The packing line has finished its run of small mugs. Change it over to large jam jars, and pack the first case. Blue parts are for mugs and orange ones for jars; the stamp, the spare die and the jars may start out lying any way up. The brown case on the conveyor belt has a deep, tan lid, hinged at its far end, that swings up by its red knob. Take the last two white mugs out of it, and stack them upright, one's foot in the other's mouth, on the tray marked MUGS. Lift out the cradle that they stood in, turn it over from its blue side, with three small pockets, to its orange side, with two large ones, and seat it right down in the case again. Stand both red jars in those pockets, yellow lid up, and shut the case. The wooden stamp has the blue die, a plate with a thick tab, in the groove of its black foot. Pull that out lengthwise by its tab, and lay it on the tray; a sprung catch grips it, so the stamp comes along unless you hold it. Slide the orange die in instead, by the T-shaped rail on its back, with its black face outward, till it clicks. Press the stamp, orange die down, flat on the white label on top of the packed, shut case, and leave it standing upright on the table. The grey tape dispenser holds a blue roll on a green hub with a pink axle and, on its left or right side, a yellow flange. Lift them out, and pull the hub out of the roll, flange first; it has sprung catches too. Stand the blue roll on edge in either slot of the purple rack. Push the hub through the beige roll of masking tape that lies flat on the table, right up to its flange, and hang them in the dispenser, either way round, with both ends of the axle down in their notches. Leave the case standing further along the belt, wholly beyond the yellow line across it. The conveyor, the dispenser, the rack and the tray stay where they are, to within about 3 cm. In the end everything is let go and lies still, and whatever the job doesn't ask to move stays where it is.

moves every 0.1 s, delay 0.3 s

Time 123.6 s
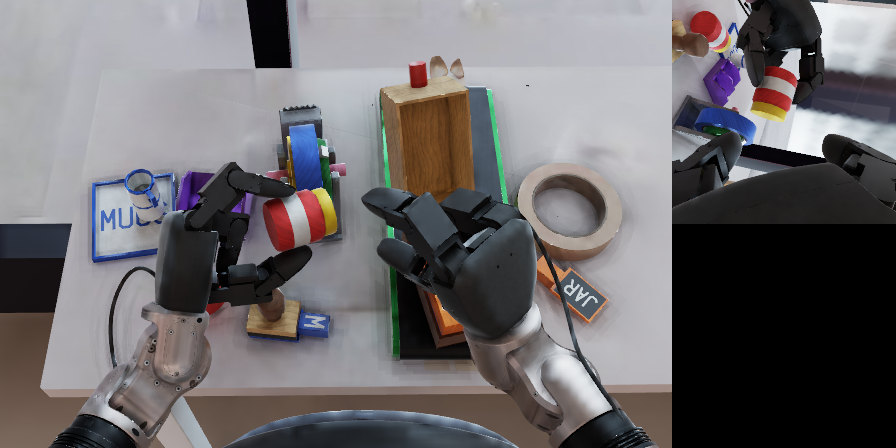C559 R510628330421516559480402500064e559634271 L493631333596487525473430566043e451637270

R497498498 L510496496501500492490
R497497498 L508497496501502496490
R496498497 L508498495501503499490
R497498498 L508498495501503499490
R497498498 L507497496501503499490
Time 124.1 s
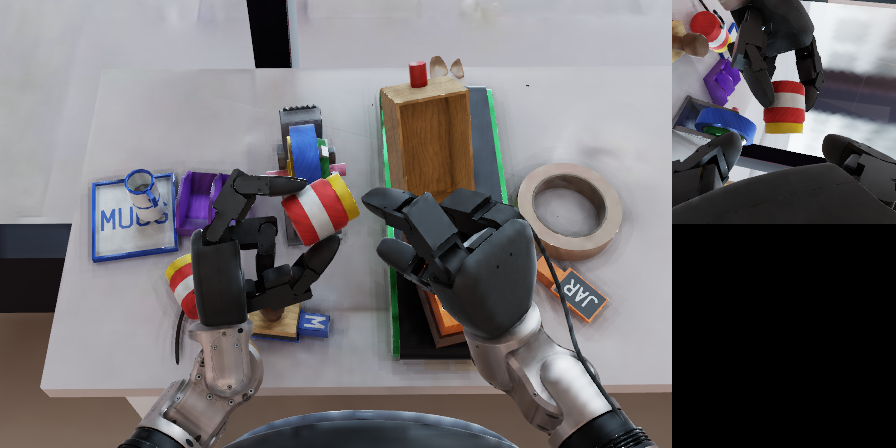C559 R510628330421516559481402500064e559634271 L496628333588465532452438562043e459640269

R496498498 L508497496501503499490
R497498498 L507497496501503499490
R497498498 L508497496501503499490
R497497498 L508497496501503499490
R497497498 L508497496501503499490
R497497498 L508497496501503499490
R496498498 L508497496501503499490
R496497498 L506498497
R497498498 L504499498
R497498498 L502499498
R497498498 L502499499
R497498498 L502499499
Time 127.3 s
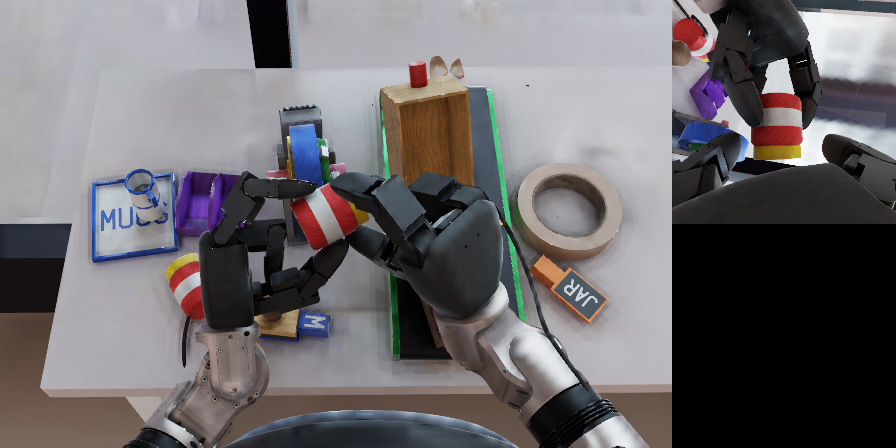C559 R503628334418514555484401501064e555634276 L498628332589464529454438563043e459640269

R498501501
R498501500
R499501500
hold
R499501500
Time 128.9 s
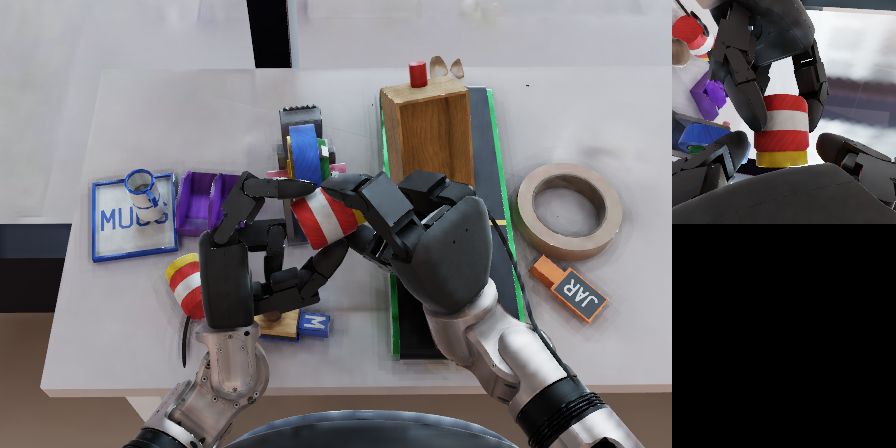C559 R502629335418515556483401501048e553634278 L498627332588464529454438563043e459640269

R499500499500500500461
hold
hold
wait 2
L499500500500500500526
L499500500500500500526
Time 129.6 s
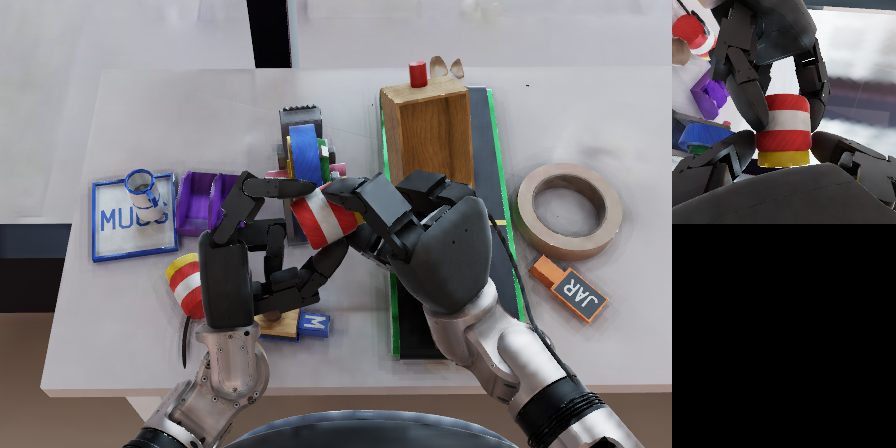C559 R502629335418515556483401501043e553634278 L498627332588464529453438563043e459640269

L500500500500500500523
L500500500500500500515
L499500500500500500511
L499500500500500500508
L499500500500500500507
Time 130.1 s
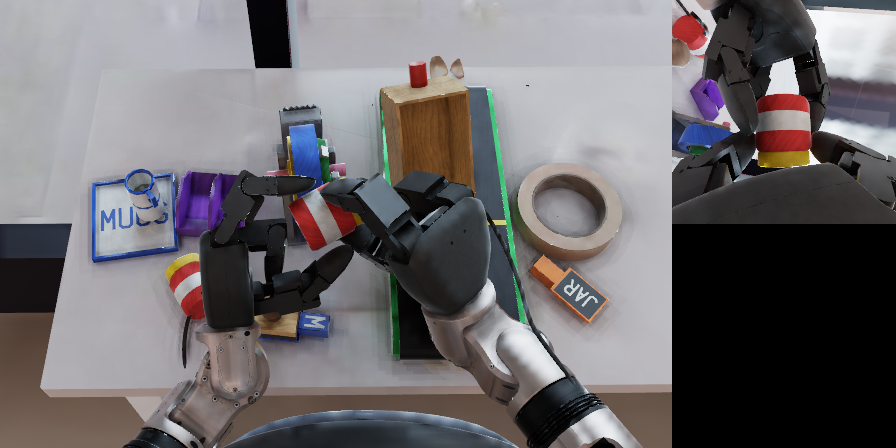C559 R501629335418515556483402501043e553634278 L498627332589464529454438563055e459640269

L499500500500499500506
L499500500500499500506
L499499500500500499505
L500499499501500500505
L499499499501500500505
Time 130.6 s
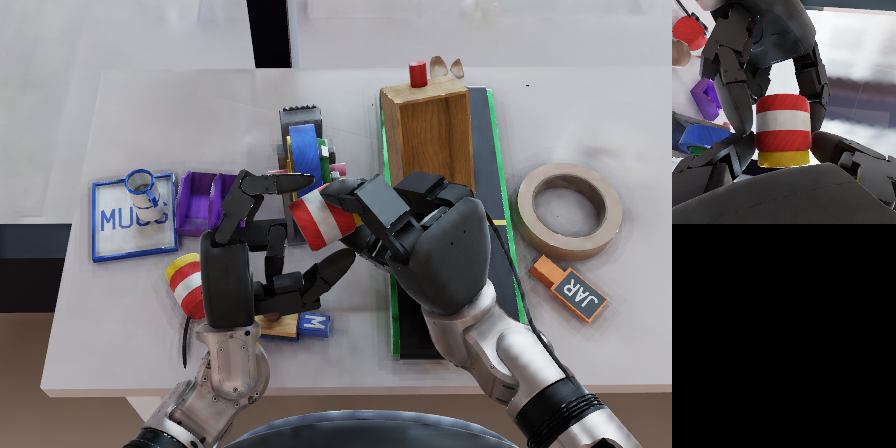C559 R501630335418515556483402501043e553634277 L498628332589464529454438563059e459640269

L499499499501500499505
L499499499500500500505
R504498503504497494490 L493502498500500500505
R507497505508494488490 L486504496500500500505
R515500511514491479490 L477506492500499499505
R519504514517489475490 L472507489500499498505
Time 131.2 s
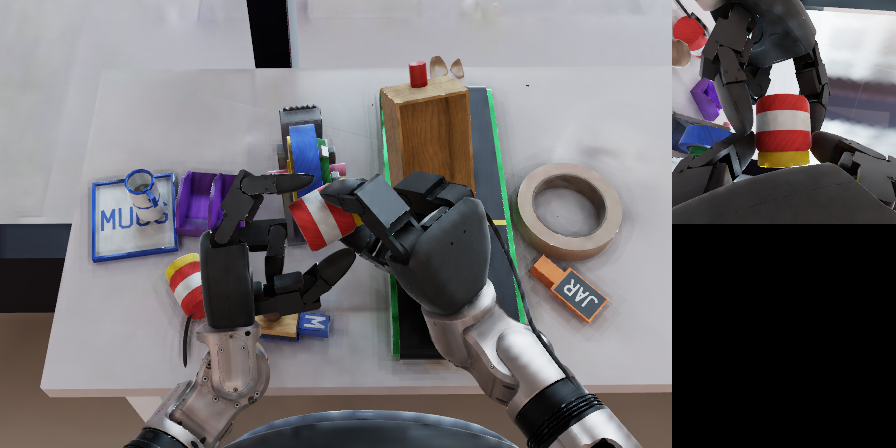C559 R502629335418515555482402501043e554633278 L498628332589464529454438563060e459640269

R525509515520490471490 L473507482500499498505
R528511514521492471490 L475506476500499498505
R530511512522495471490 L482504478
R529510511522496471490 L488500483502500498500
R527507509522499473490 L493499491
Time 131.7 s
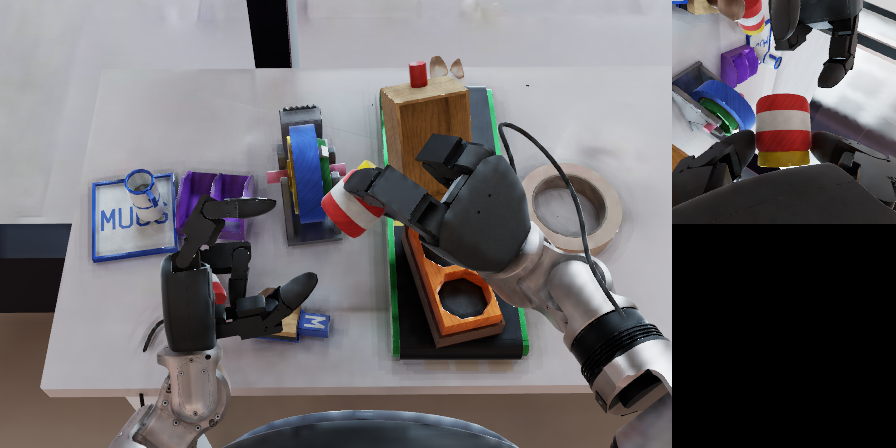C559 R509630339418531549452416474043e560624287 L489631327589466529455438564060e454639265

R524505507521501475490 L495499496
R521504504520502478490 L496500499
R518504502519503479490 L496501499
R516509501518505479490 L496501499
R515512500518506479490 L496501499
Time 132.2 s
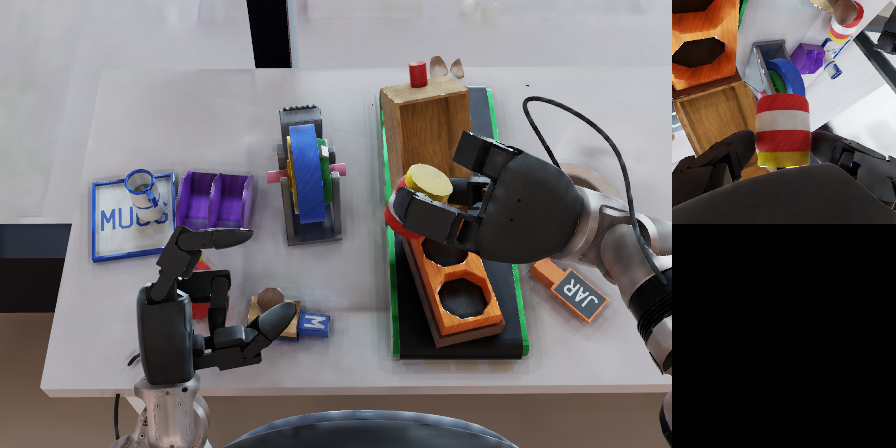C559 R521634342432547557426454451043e566616290 L486632321589464528454438563060e452639260

R511515501516506483490 L496501500
R507517502513505486490 L496501500
R505513504509504491490e503495501 L497500500
R504509504506503494490e502492504 L497500500
R504503505504503498490 L497500499
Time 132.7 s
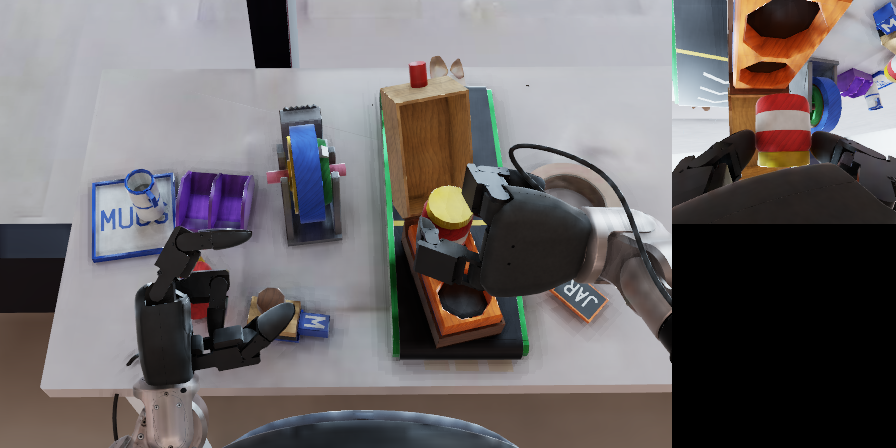C559 R526641340451551570415489448043e571614285 L486632321589464529454437563060e452638260

R505500505502503500490 L498500499
R505496506502503501490 L498500500
R504495506502503501490 L498500500
R504494506502503501490 L498500500
R505495506502503500490 L498500500
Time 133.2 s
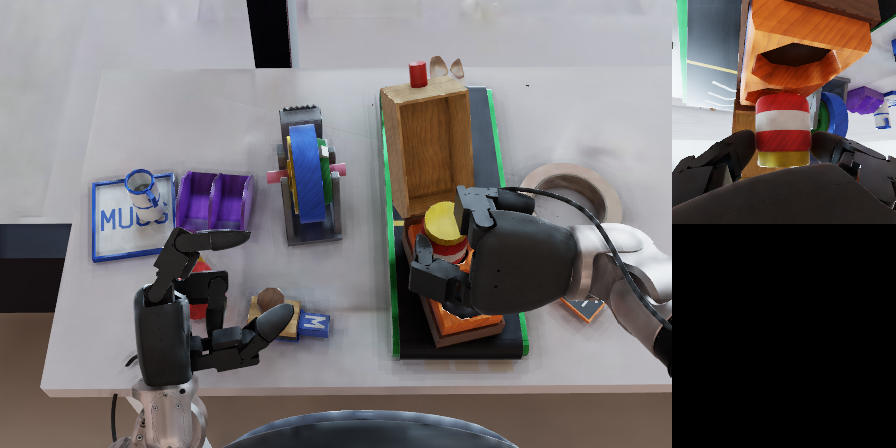C559 R526646340455551573414498448043e571614285 L485632321589464529454437563060e452638260

R504495506 L498500500
R505495506 L498500500
R505495505 L498500500
R504495505
R504496505
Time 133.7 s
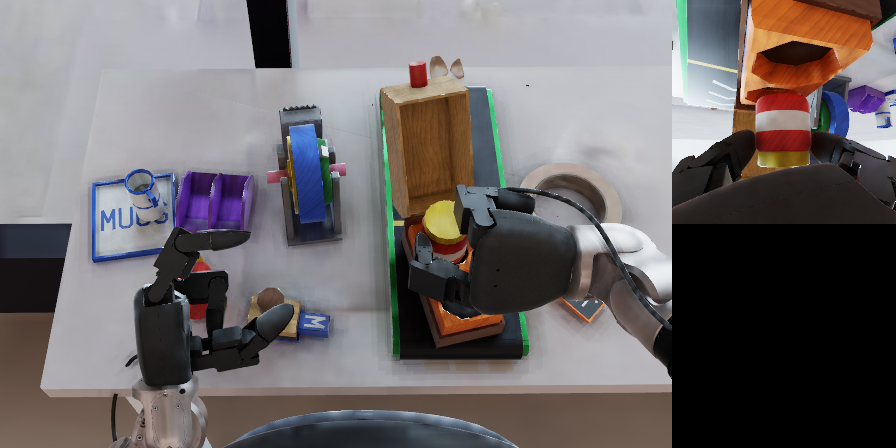C559 R526646340455550574414499449043e571614285 L485632321589464529454437563060e452638260

R505496506
R505496506
R505496505
R504496505
R504496505
R504496505
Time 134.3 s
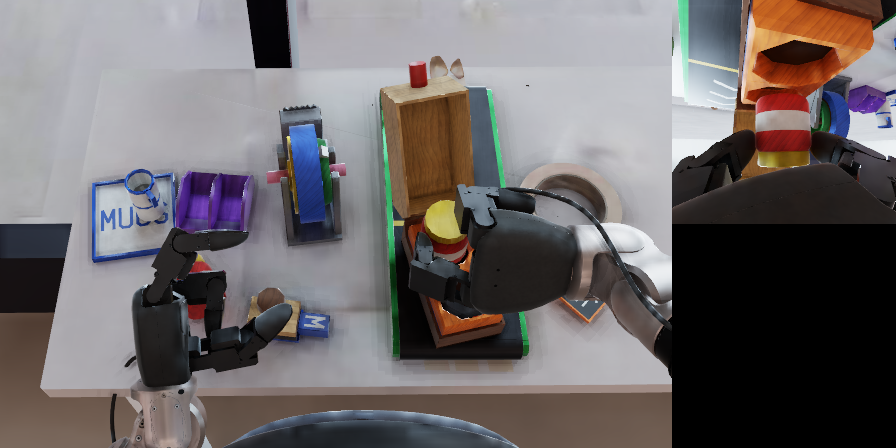C559 R526645340456550574414499449043e571613285 L485632321589464529454438563060e452638260

R504496505
R504496505
R504496505
R504496505
R504496505
R503496504
R502497503
R501496503
R501496503
R501497503
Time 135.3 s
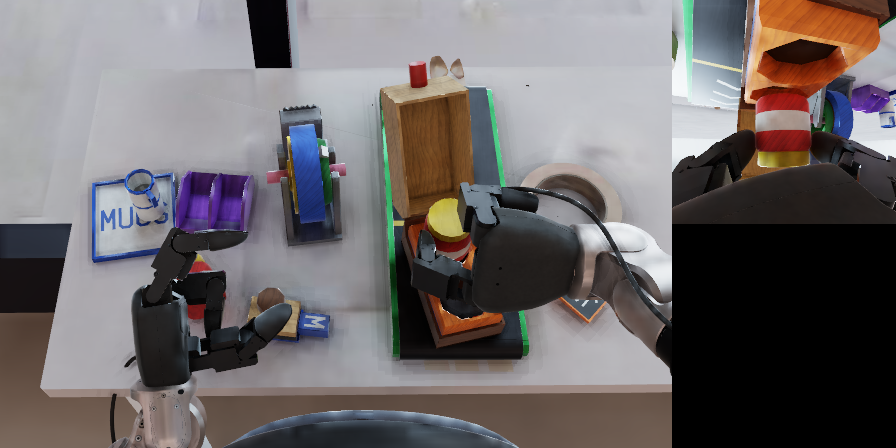C559 R527645341456550575413499450043e571613285 L485632321588464529454438563060e452638260

R501497503
R501497503
R500496502
R500496502
R500497501
R500497501
R501502502
R502507503500500502490
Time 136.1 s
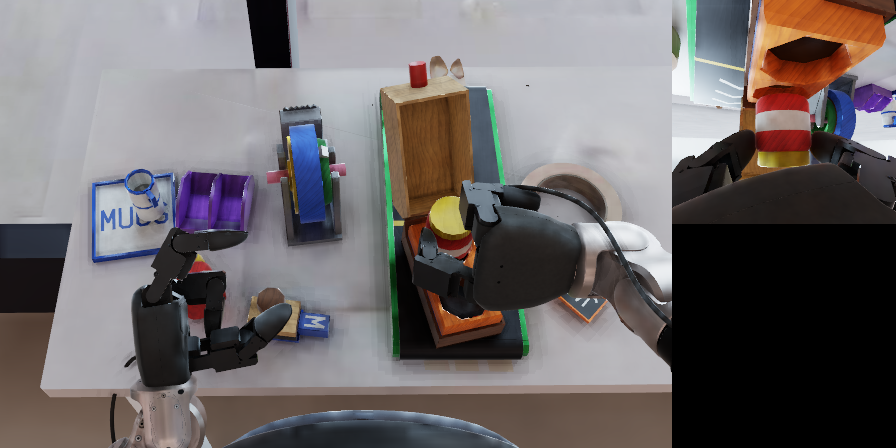C559 R527645341457550575413499451043e571613285 L485632321588464529454438563060e452638260

R503511503
R502514502
R502514500
R502514499e496499505
R502510498e499496504
R501506498
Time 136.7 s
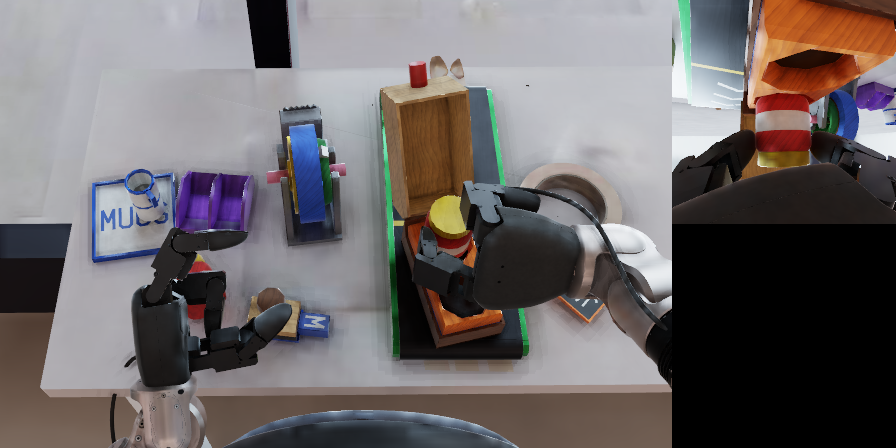C559 R528647342455548576413496451043e569615286 L485632321588464529454438563060e452638260

R501504498
R501502500
hold
hold
hold
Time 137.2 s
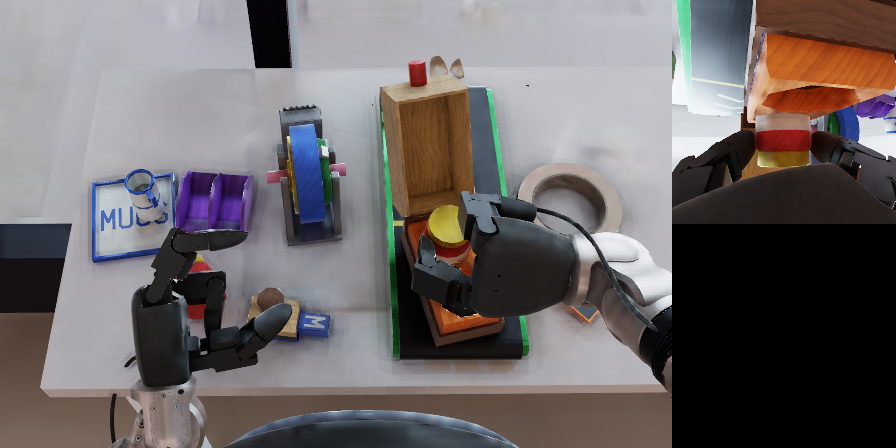C559 R528650342456548575413497451042e568615288 L485632321588464529454438563060e451638260

hold
R500501499500500499529 L491504501493499503512
R500501499500500499529 L483508501486498505512
R500501499500500500524 L471519505476496509511
R501501500500500500516 L465527508470494510508
R501501500500500500511 L463532512466492512507
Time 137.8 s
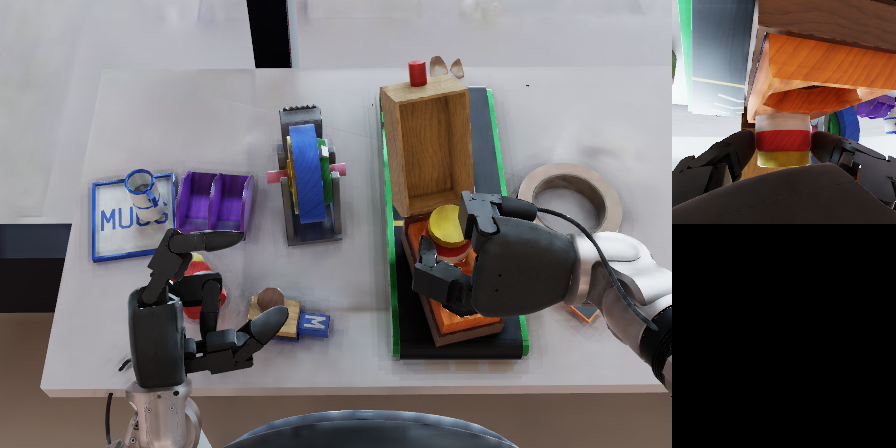C559 R528650342456549575413498451047e568615288 L483633321589467531455439566063e450637259

R500501499500500500509 L465533513466491513506
R502496490500500500507 L470532515466490515505
R504491482500500500506e517486490 L474532515466489516505
R508484478500499500505e522480487 L479529514467488516505
R507482478500498502505 L482525513469488515505
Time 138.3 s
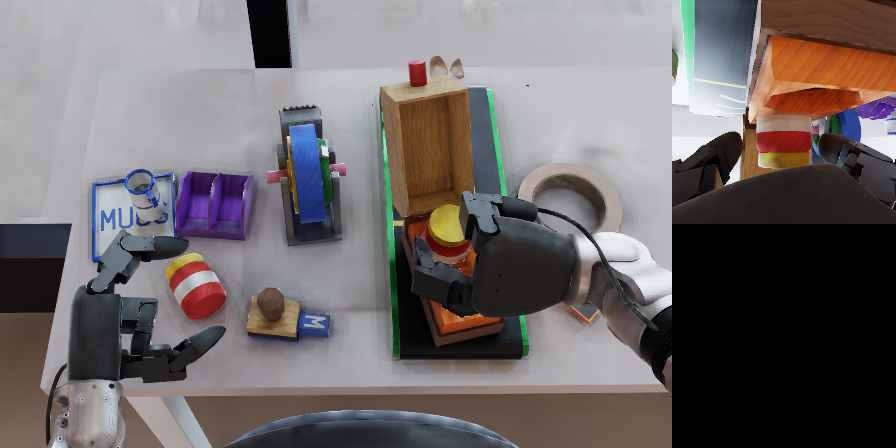C559 R528650342456549576413498451061e569614287 L470645325589503546458465584068e439630254

R507484483499499502505 L487521509473490513505
R507488488499500501505 L491517506478492511505
R503493494499500501505 L494512503484494508505
R502498497499500500505 L495507502489495506505
R501500498499501500505 L497503501494497504505
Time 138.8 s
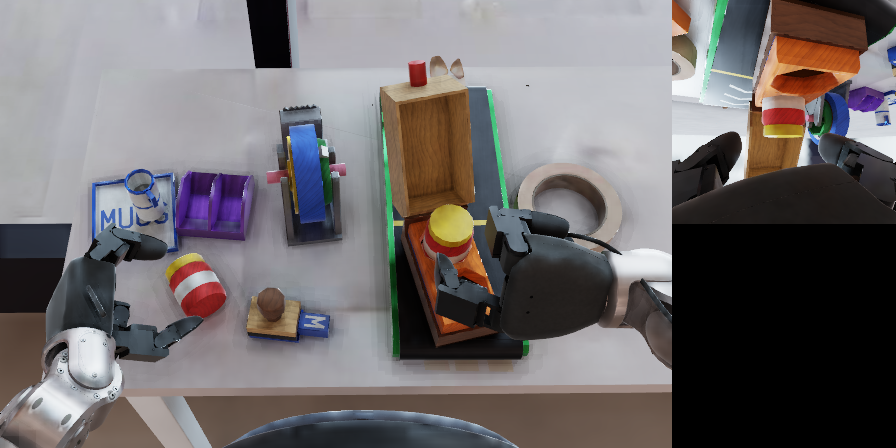C559 R532644334456548576413499450062e576608282 L464656332577543547451493587068e435626262

L497501501498498503505
L497499502500499501505
L497498503501499501505
L497498503501499501505
L497498503501499501505
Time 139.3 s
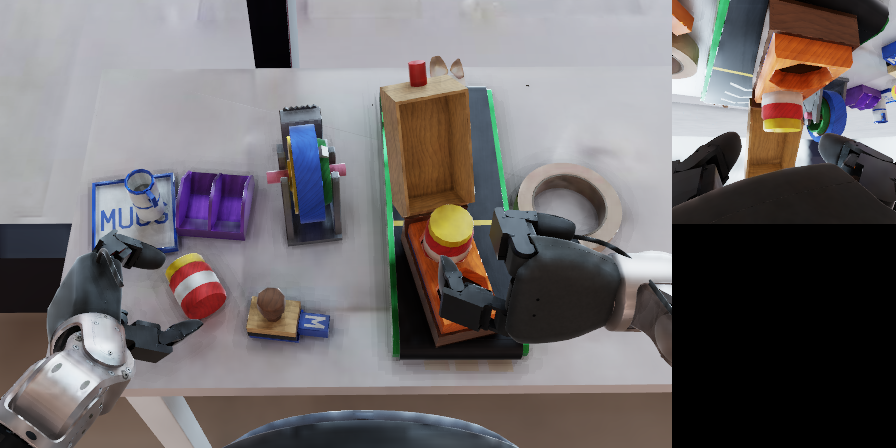C559 R533643333456549575413498450063e578606281 L463659332572554544447501585068e436626266

L498498503501499501505
L497498503501499501505
L497498502500499501505
L497498502500500501505
L497498502501500501505
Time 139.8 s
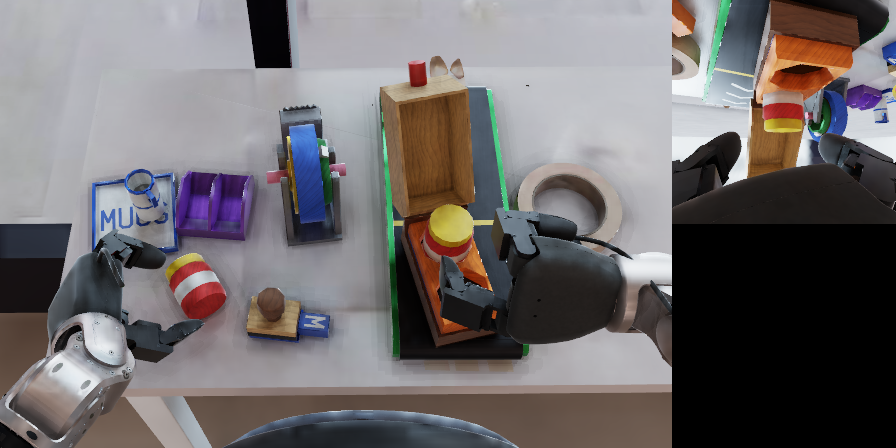C559 R533643333457549576413498451063e578606281 L463659333572554544447501585068e436626266

L498497503
L498498502
L497499502
L497499502
L497499502
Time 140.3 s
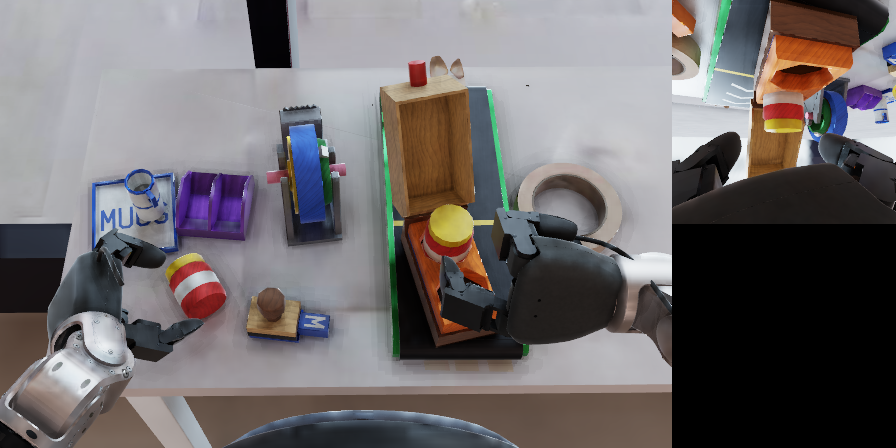C559 R533643333457549576413498451063e578606281 L463658333572554544447501585068e436626266

L498498502
L498499501
L502503506501499501500
L507507510501498501500
L509510512
L507510510501499503500
L503508507500499503500
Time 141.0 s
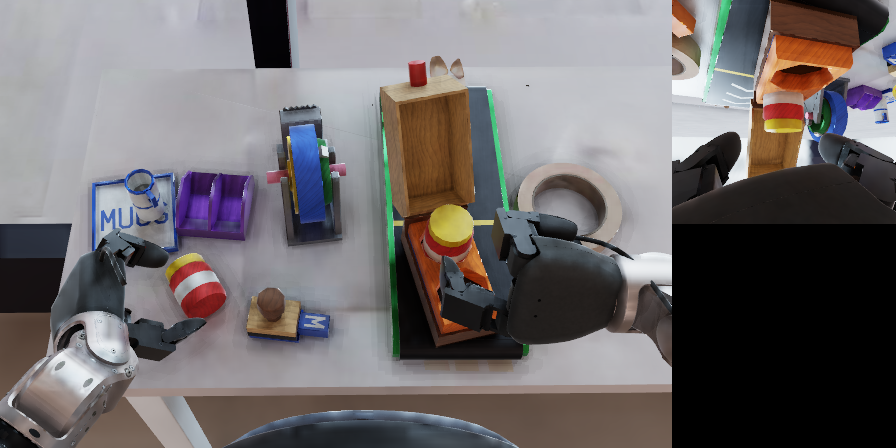C559 R533643333457549576413498451063e578606281 L464659333572553545447501585068e437627266

L502504506
L500501504
L498500503
L497499502
L497499502
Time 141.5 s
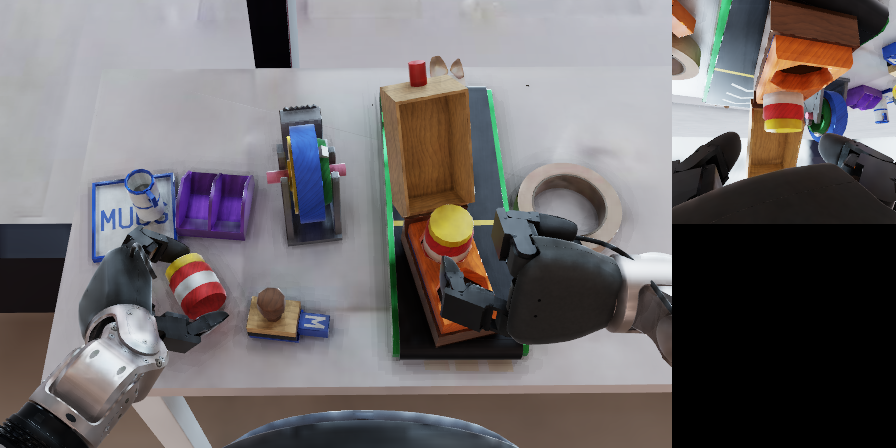C559 R533643333457549576413498451063e578606281 L468663336571553545446501584068e440630270

L498498502
L498498502
L498498502
L498498502
L498498502
L498499502
L498499502
L498499502
L499499502
L499499502501500501460
L499499502501500501460
L499499501501500501460
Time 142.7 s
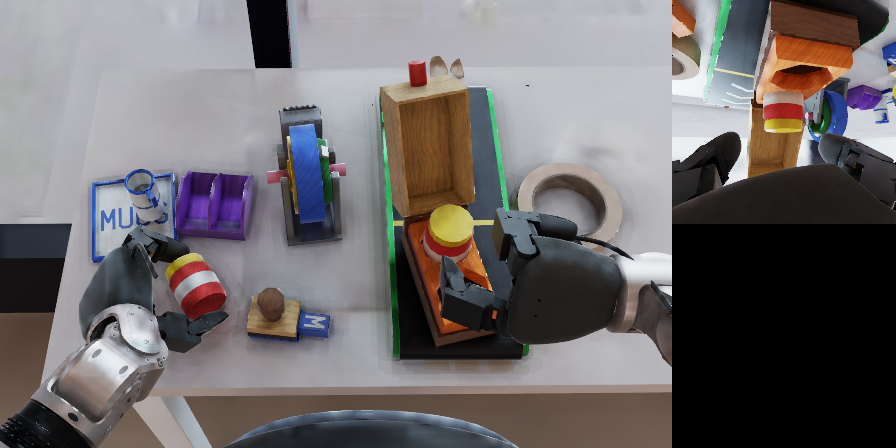C559 R533643333457549576413498451063e578606281 L468663337571554546446501584068e441630270

L499499501501500501460
L499499501501500500460
L500499501501500500460
hold
hold
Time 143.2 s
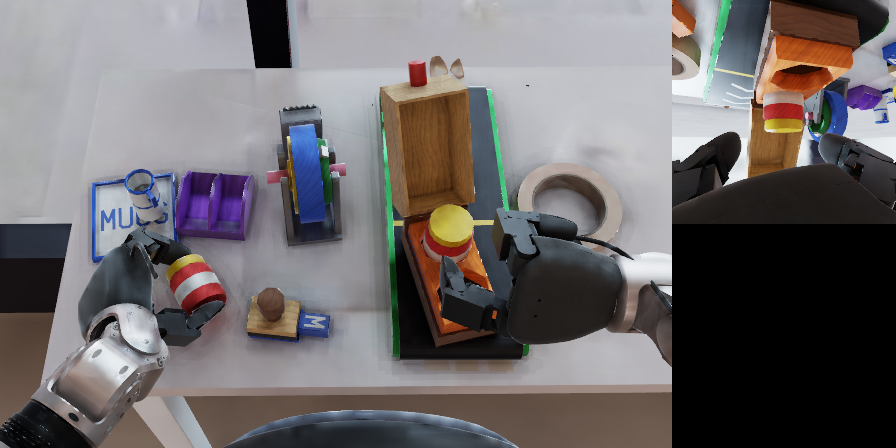C559 R533643333457549576413498451063e578606281 L468663337570554546446500584051e441630270

hold
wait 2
R499500500500499500496 L499492501503501501490
L500486501505501501490
R492499512495505498500 L505479501515504502490
R485498523490511496500 L509476502524506502490
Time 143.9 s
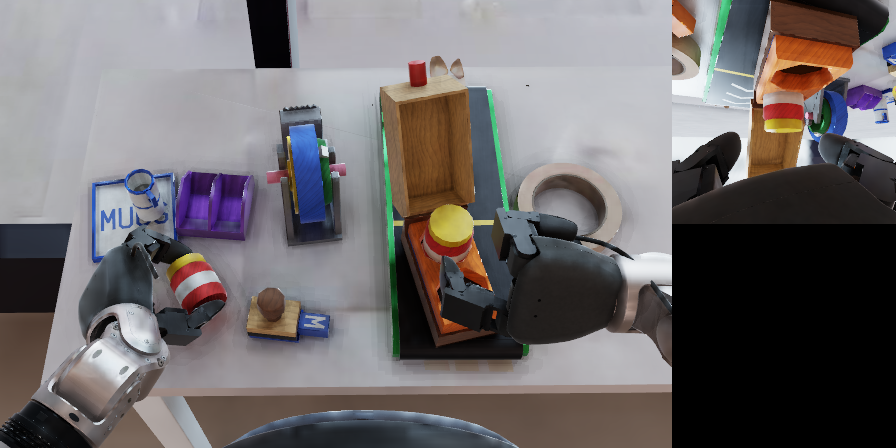C559 R533643333457549576413498451063e577606281 L468662337571554546446499584051e441630269

R475495531483516496500 L514472502532507504490
R469496532478519496500 L520468502535508505490
R468495526476519496500 L524467501536508506490
R471493520476519496500 L525470499535508507490
R473490512473521497500 L527473497534507508490
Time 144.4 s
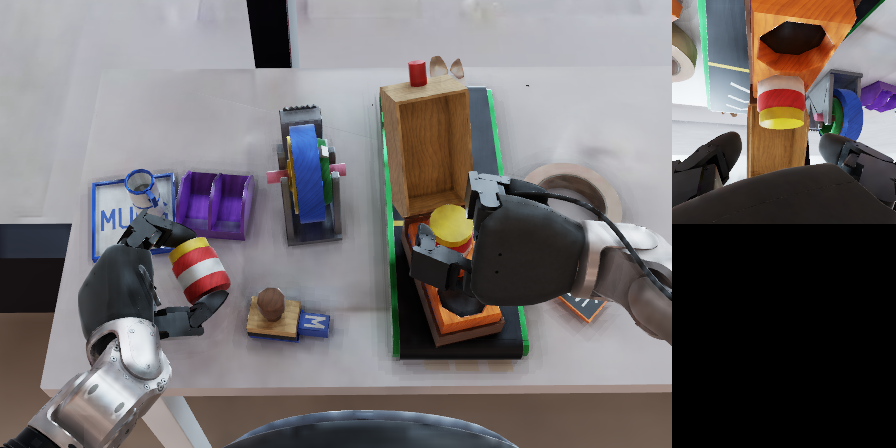C559 R527642341469560573407496463062e574605286 L471654337572541556451474583051e440630266

R469487507470522498500 L529475495534506509490
R469485498469522498500 L533477493534506511490
R471484492468521498500 L535480491533506514490
R473483484468521499500 L536487488530505516490
R474482480468521499500 L536492486528505517490
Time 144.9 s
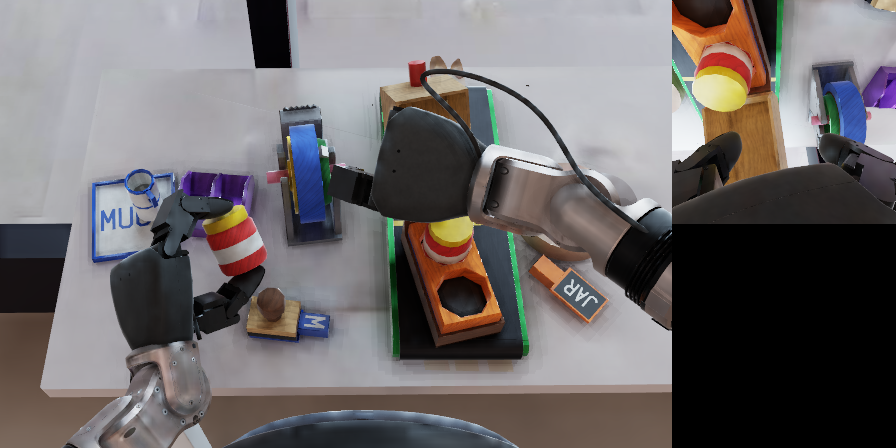C559 R514638348493587550400493497062e564603297 L481642335574516565462430561051e444634266

R478483476469520499500 L533499486522504517490
R479483473471518499500 L529504486517504517490
R484487474476515500500 L522507488510503513490
R486490476480512500500 L517507490506502509490e512506495
R490495482489507500500 L511504494503501504490e511506493
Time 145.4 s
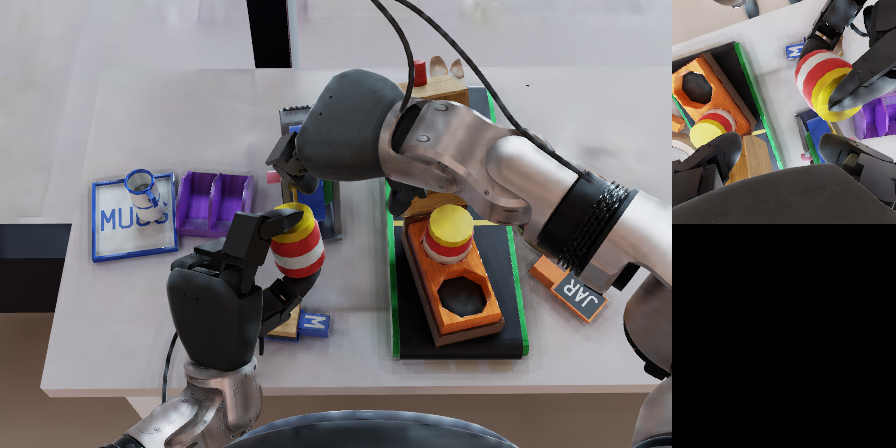C559 R503633340504600503405503530062e556602302 L496637330576505564484405527051e451637270

R492499487496503500500 L504501498
R495499493
R497499497
R498499499
R498499500
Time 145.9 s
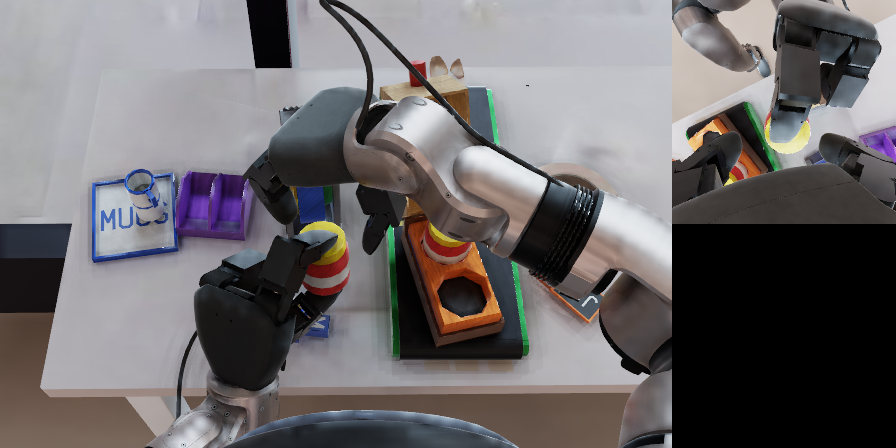C559 R499631331503598480409511541062e553603303 L501639327577508563494402519051e454638268

R498499501
R498499501
R498499501
R498499501
R498499501
R498499501
R499498501
R499498501
R499498500
R499498500
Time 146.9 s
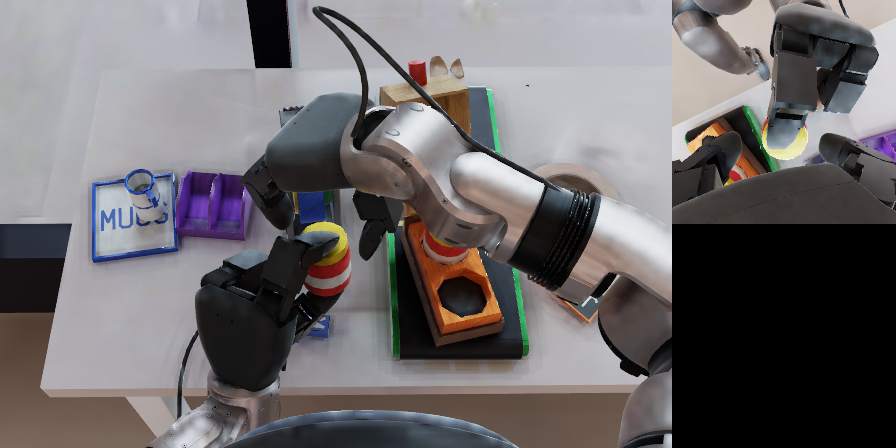C559 R499632330503598479410511541062e553603303 L501639327577508563494402519051e454638268

R499506499
R498514498502498500500
R498518497
R499518496
R500512497
R499508497
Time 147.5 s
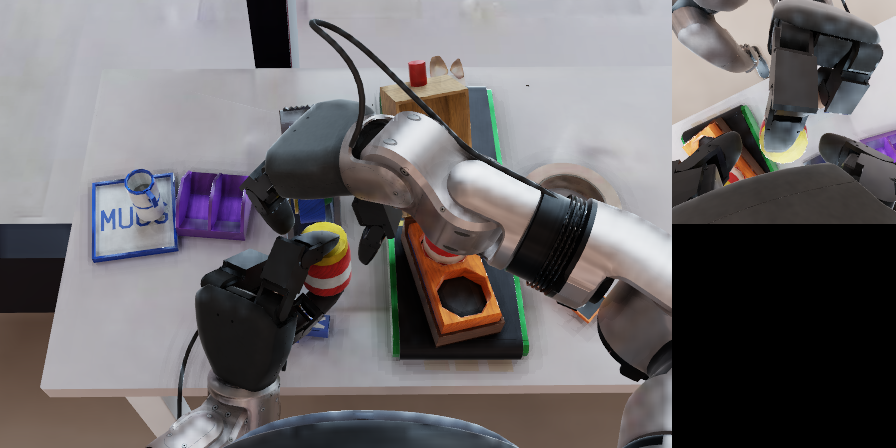C559 R498634330503598480409511541062e553604303 L501639327577508563494402519051e454638268

R498504498
R499502499
hold
hold
hold
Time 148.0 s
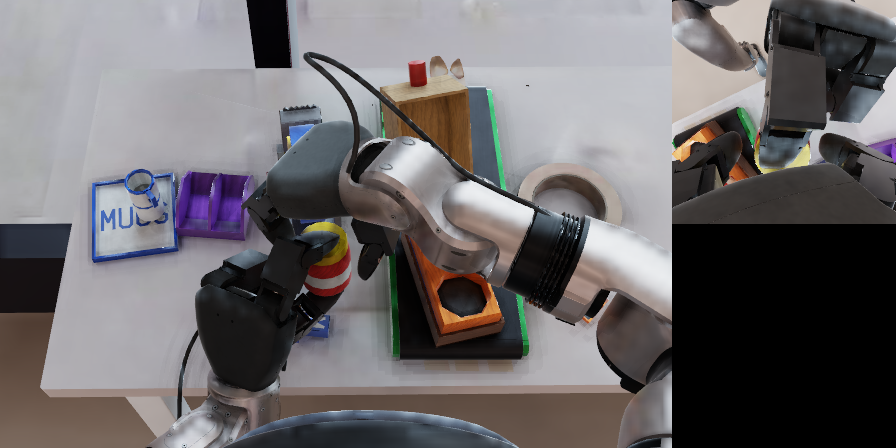C559 R498639329503598481409511540062e553607302 L501639327577508563494402519051e454638268

R499500499500500500460
R499500499500500500460
R500500499500500500460
R499500499500500501460
R499500499500500501460
R499500499501500501460
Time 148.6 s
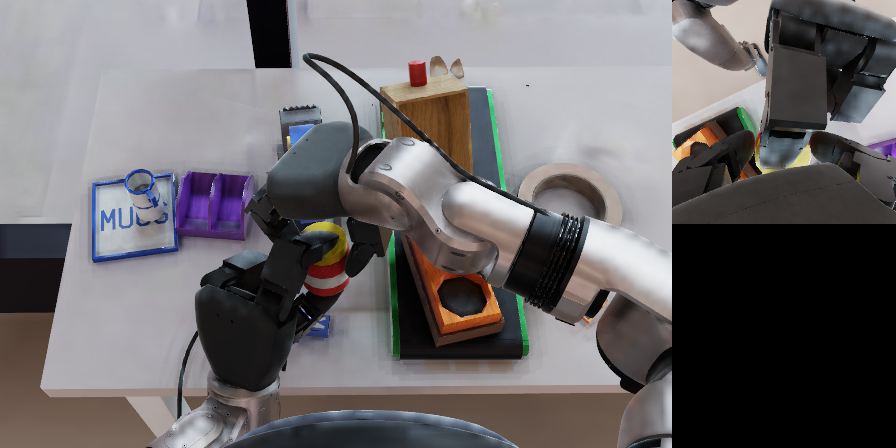C559 R498639329503598481409511540043e553607302 L501639327577508563494402519051e454638268

hold
hold
hold
hold
hold
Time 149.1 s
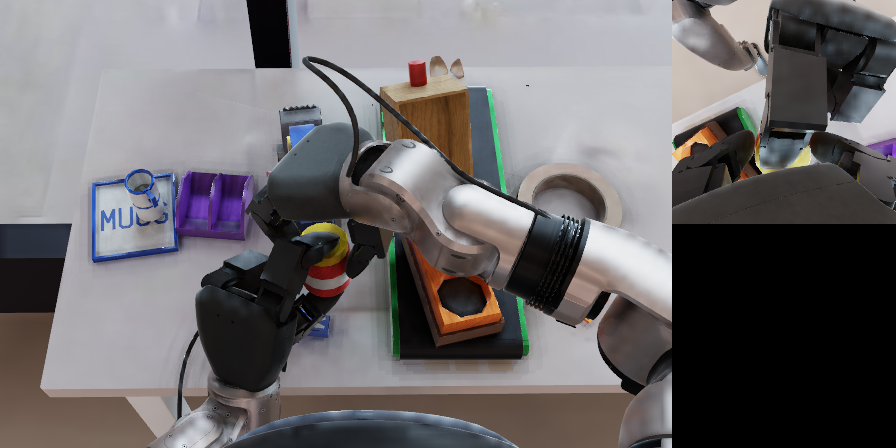C559 R499639329503598482409511541043e553607302 L501639327577508563494402520051e454638268

hold
L500500500500500500526
L500500500500500500526
L500500500500500500523
L500500501500500500515
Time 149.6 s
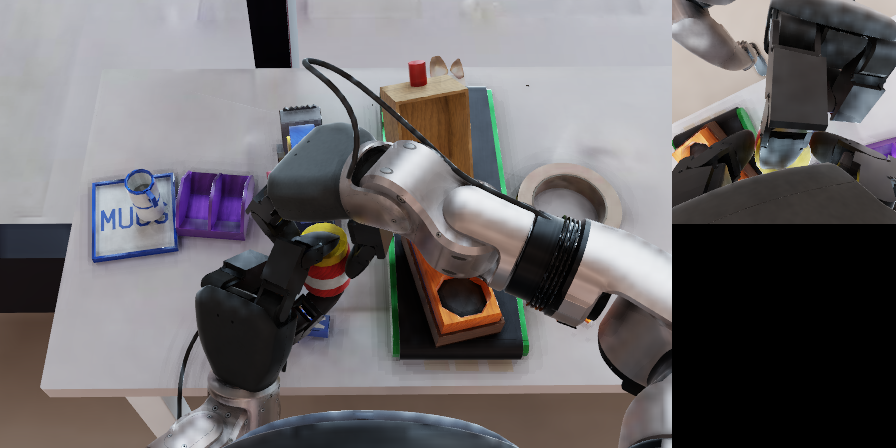C559 R499639329503598482409510541043e553607302 L501639327577508563494402520051e454638268

L500500500500500500510
L500501500500500500508
L499501500500500500507
L499501500500500500506
L499501500500500500505
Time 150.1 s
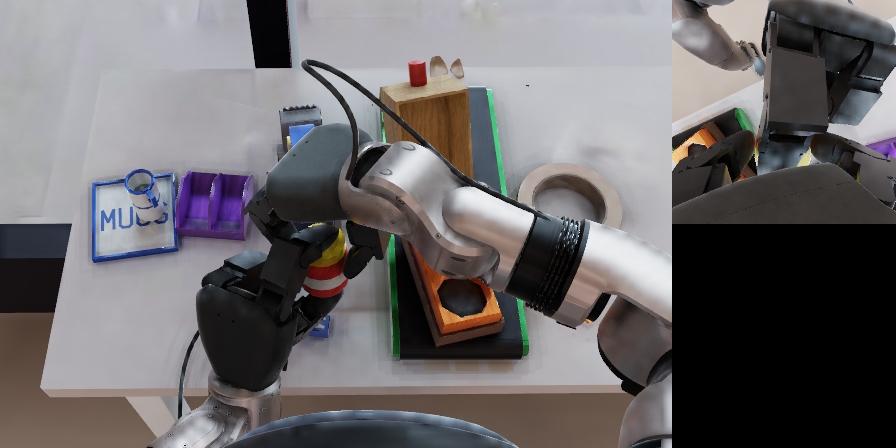C559 R498639329502598482409509540043e553607302 L501639327577508563494402519066e454638268

L499502501500500501505
L499502501499500501505
L499502501499500501505
L499501500499500501505
L493500495500500500505
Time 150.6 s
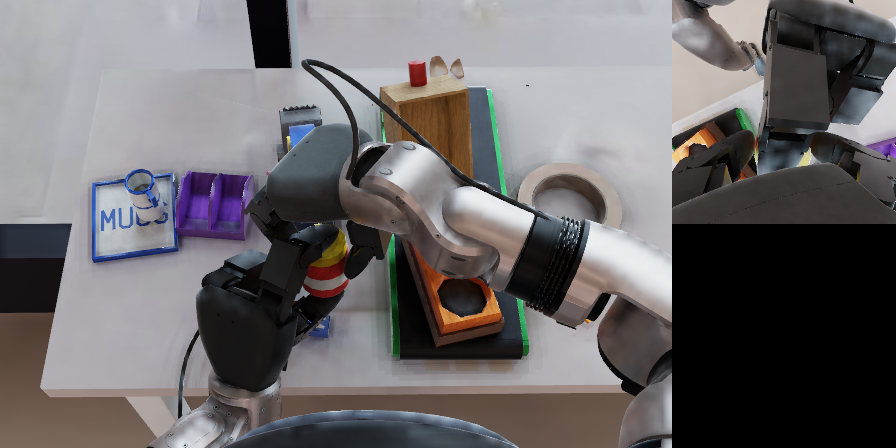C559 R498639329502598482409510541043e553607302 L501639327578507563494402519068e454638268

L487500490500499500505
R511496497499496503490 L478498483499499501505
R522492493498493506490 L474496478499499501505
R538495489500491508490 L471493478499500500505e481491471
R548498487502490509490 L470491480500500499505e483489472
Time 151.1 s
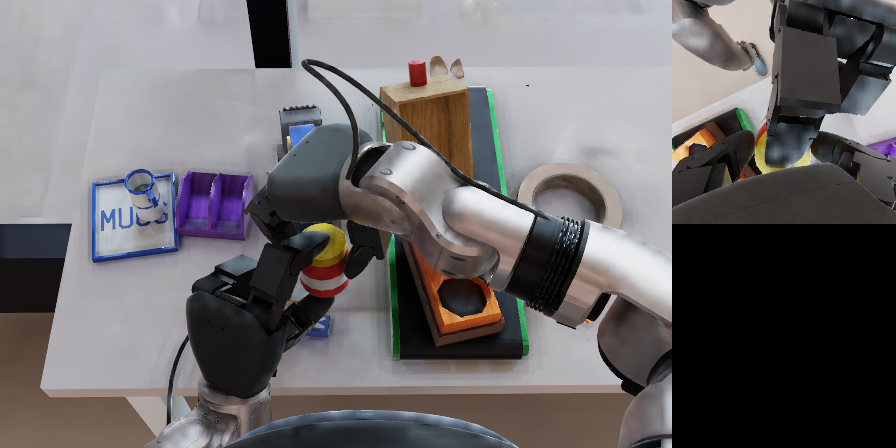C559 R499639329503598482409510540043e555607301 L498639324577508563495402519068e451638266

R552503492507491506490 L473491487502500499505
R547503497511492505490 L478492494503501500505
R536505502513494502490 L488496498502501499505
R533507508514498499490 L493500499499500499505
R521508508512499498490 L496502500e506504492
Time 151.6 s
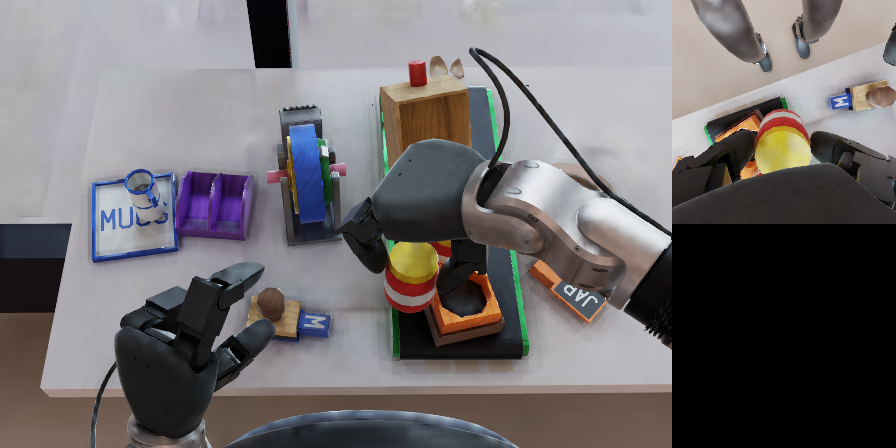C559 R519640326497599485405502532043e570605292 L486637317577509563495402520068e444634256

R514509507509500498490 L496502500e507504491
R506505504505501499490 L497502500
R505503502 L498503500
R503501501 L499504499
R503501501 L499503499
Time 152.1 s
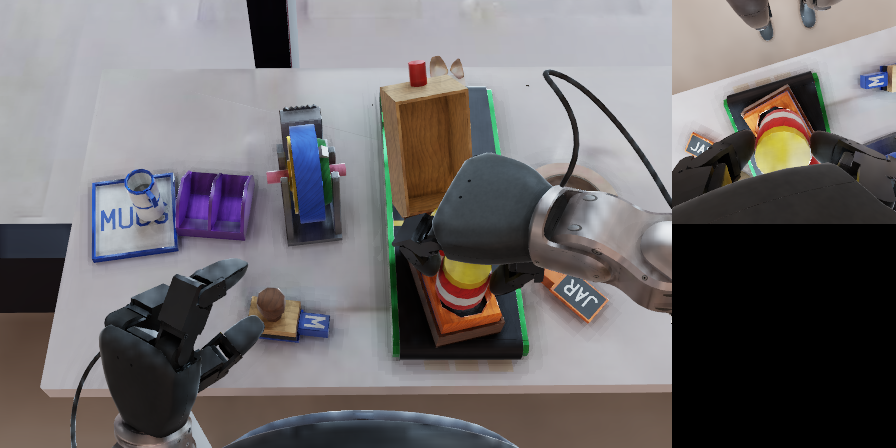C559 R529643327498600501404498527043e576603285 L484635317578506563492402519068e444634255

R503501500 L499503499
R502501500 L499503499
R503501500 L499503499
R502501500 L499503499
R502501500 L499503499
R502501500 L499502499
R502501500 L499502499
R502501500
R502501500
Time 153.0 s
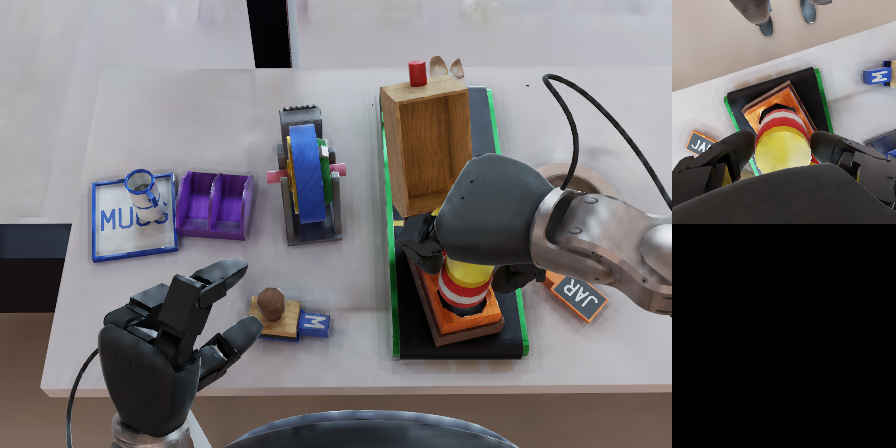C559 R530643328499600503404498528043e576604285 L484636316578507563493402519068e444634254

R502501500
R503504500499501500490
R503506501497501501490
R503510501
R501513499
R501514499
R501514499
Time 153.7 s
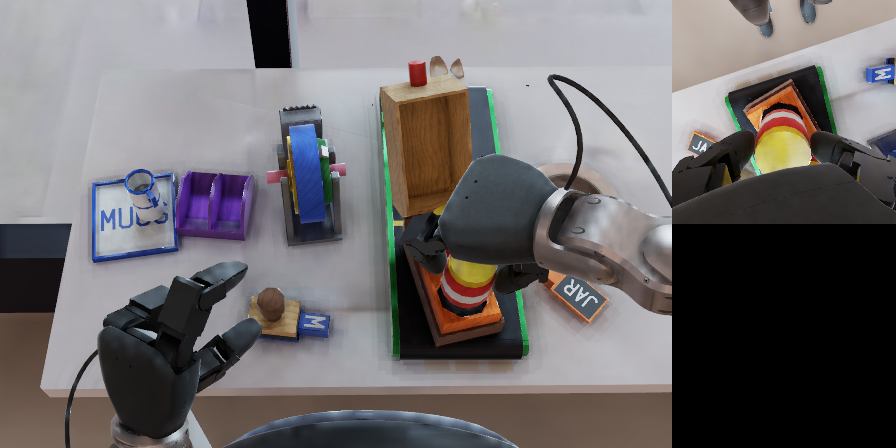C559 R531645328498600501404498529043e576604285 L484636316578508563494402520068e444634254

R501512499
R500510499
R500506499
R500504499
R500502499
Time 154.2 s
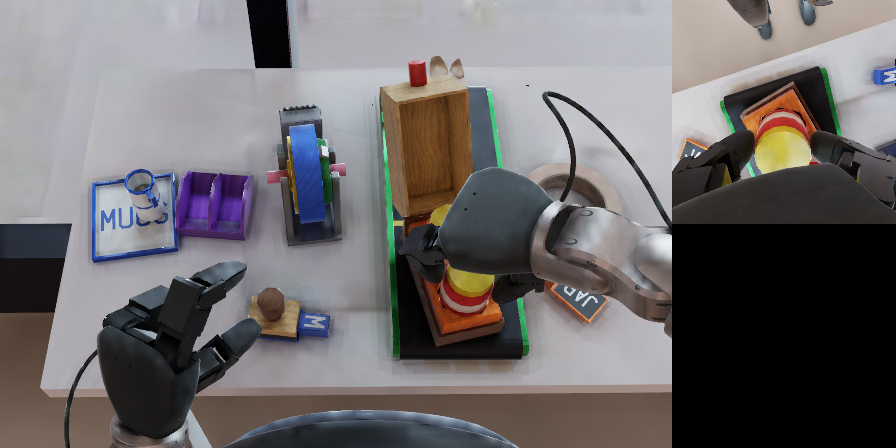C559 R531649328498600500404498530043e575606285 L484636316578508563494402520068e444634254

R500502499
R500502499
R500502499
R500502499
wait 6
R500501499500500500540
R500501499500500500540
R500501499500500500540
R499499499500500500537
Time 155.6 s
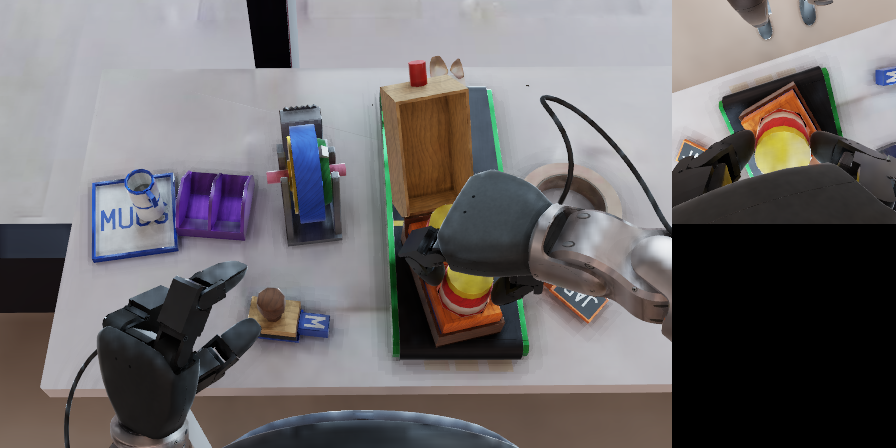C559 R531650328497600501404497529044e575607285 L484636316578508563494402520068e444634254

R499499499500500500528
R499499499500499500520
R500500499500499500513
R500500499500499500509
R500499500500500501507
